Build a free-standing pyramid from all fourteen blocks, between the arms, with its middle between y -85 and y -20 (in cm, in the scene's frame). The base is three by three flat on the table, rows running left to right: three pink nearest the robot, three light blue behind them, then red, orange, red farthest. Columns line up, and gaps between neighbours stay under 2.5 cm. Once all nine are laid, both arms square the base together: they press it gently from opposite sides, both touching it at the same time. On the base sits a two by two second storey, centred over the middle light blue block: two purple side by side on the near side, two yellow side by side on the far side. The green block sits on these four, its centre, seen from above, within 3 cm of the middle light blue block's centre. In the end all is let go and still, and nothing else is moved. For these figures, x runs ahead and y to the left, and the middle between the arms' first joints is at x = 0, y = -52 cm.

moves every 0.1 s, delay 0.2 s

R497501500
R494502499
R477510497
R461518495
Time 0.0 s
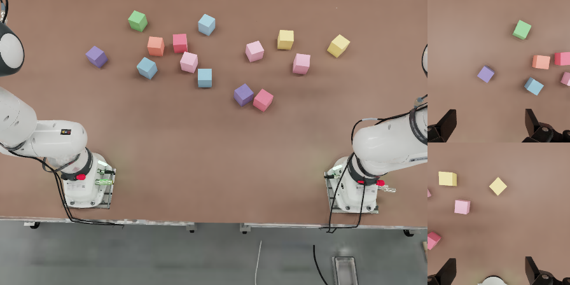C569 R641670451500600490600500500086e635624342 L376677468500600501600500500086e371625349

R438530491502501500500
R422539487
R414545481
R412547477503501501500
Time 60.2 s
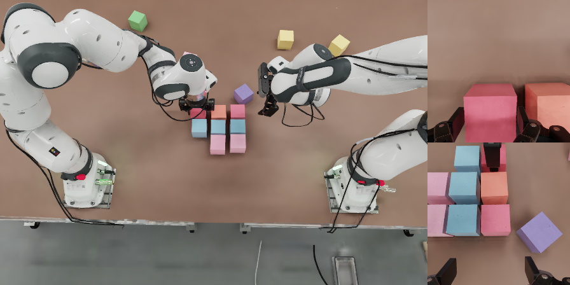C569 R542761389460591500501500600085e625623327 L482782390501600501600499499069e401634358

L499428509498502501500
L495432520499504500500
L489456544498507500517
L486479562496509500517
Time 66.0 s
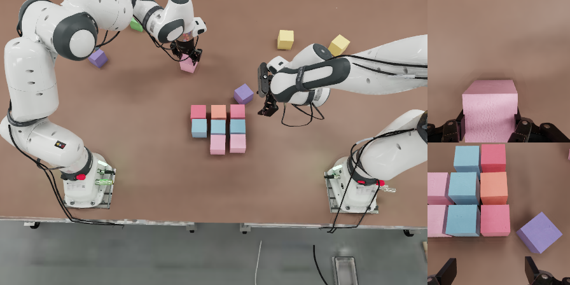C569 R542761389460592500501500600085e625623328 L469783454499600498594500467054e400650384

L499457494502498499486
L500431490
L502415469501496499490
L504409449499494499490
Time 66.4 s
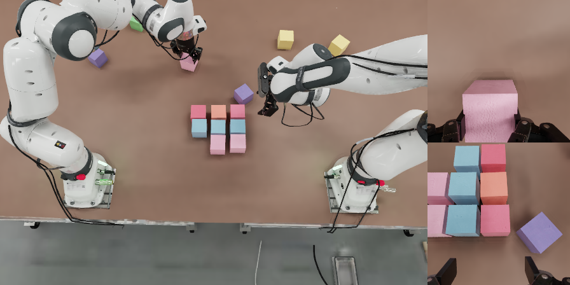C569 R542761389460592500501500600085e625623328 L469779455500600500594500467054e399648382

L506433422498492499490
L505461403498490499490
L505486392498489499490
L505499388498489499490
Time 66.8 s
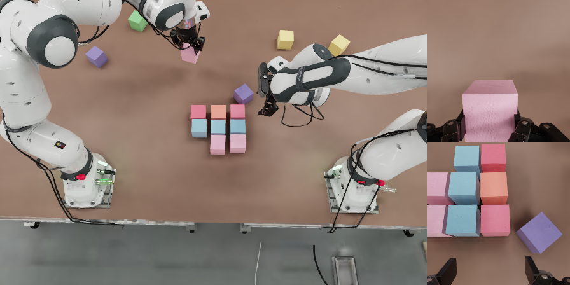C569 R542761389460592500501500600085e625623328 L473756446500600502596501470054e395638370

L505502391499489498490
L504500393500488498490
L503497395500488498490
L503495397501488498490
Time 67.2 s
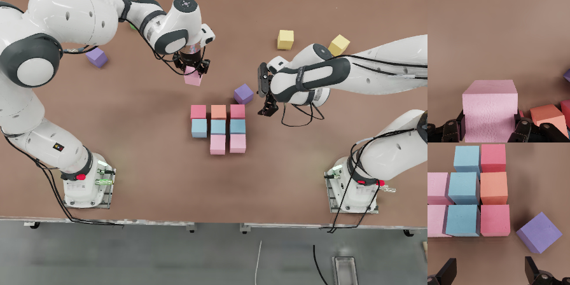C569 R542761389460592500501500600085e625623328 L478755415498600500598501478054e392630355

L503495398501488498490
L503495400501488498490
L502496407501489498490
L501497414501489498490
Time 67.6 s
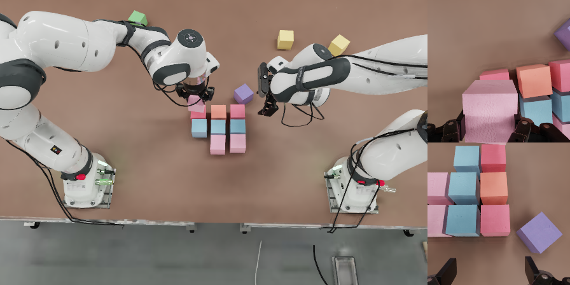C569 R542761389460592500501500600085e625623328 L482754384498600499599502488054e390626342

L498500437501491498490
L496503456501492498490
L494511478500494498490
L494518490500495497490
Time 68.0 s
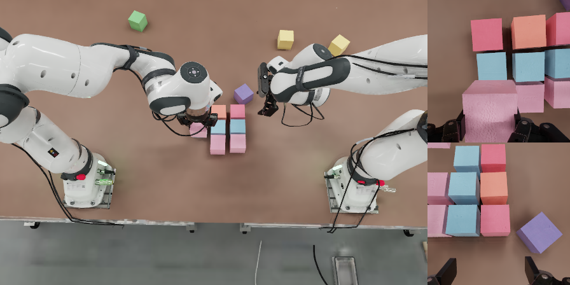C569 R542761389460592500501500600085e625623328 L484754359498600500600502495054e387625333

L494524496500496498490
L495528497499497498490
L496526497
L498522499
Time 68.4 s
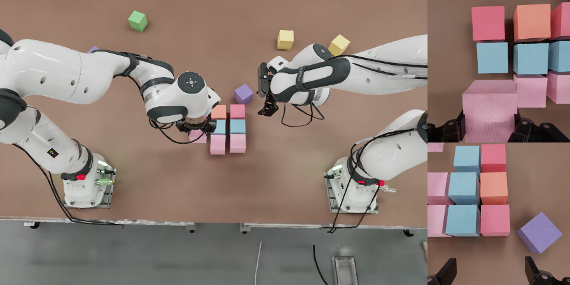C569 R542761389460592500501500600085e625623328 L483757356499600501600501497054e387625332

L498515500
L498510502
L498506502
L498504503
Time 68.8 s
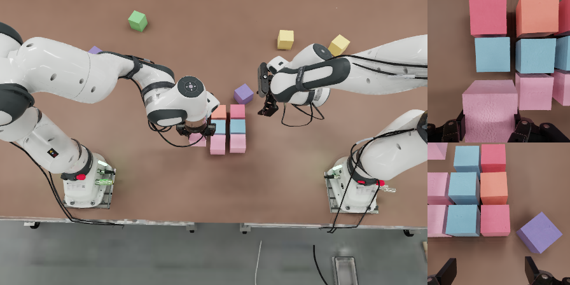C569 R542761389460592500501500600085e625623328 L483763354500600499600500497054e389625335

L498504503
L498504503
L498504503
L498504503
L498504503
L497504501
L498503500
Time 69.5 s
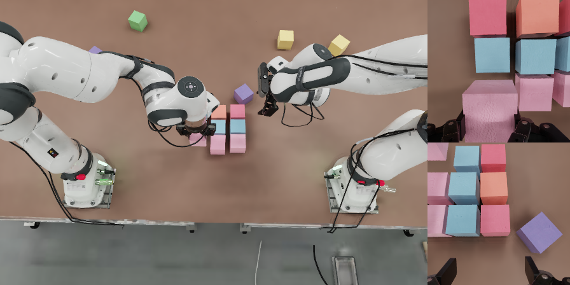C569 R542761389460592500501500600085e625623328 L483763355500600499600500498054e390626336

L498502499
hold
hold
hold
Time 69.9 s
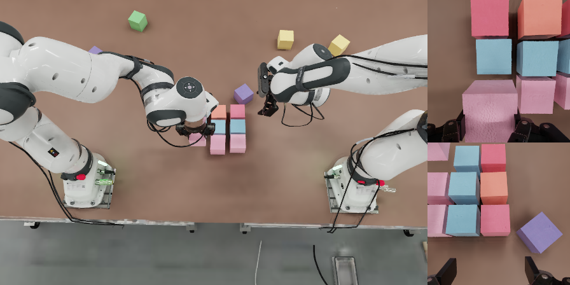C569 R542761389460592500501500600085e625623328 L482764355500600499600500499054e390626336

R499500496 L500505499
R498500492 L500510498501501500490
R494508474 L501520498
R491515458 L501529498
R488529440501499500473 L502536499
R486540431501499499473 L503540500
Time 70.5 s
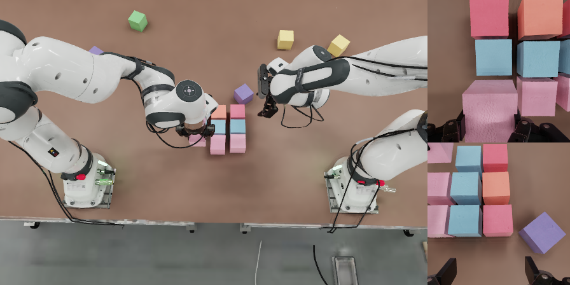C569 R542762388460591500501501600085e625623328 L482766355500600501600500498054e391626336

R488546441500499498474 L503538501
R490549456500499497490 L503534502
R490546479499499497500 L504526502
R488543495 L505519501
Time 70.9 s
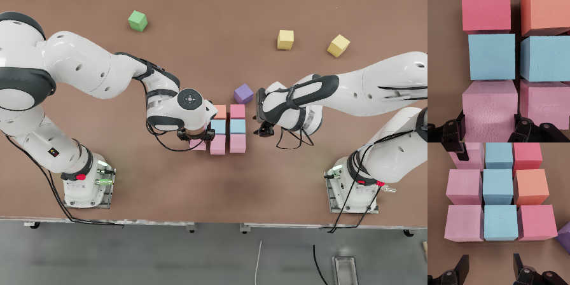C569 R539770367457590502501499600058e620624327 L482777355501600501600499498054e397629345

R488540503 L506510501
R489538506 L507504501
R491532505 L506501501500500500515
R492525503 L506499501500500500515
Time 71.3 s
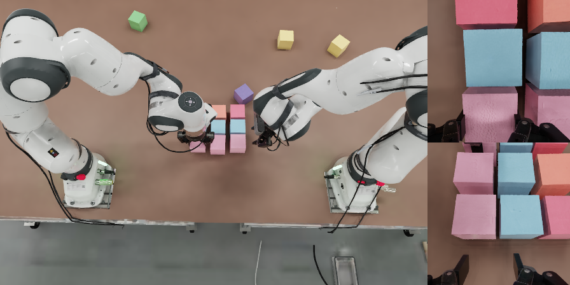C569 R539780363458591501500499600058e609627335 L481783355500600500600500498054e402632351

R492517500 L506499501500500500515
R492510498 L506498501500500500507
R492506498 L503490500
R493505499 L500481500
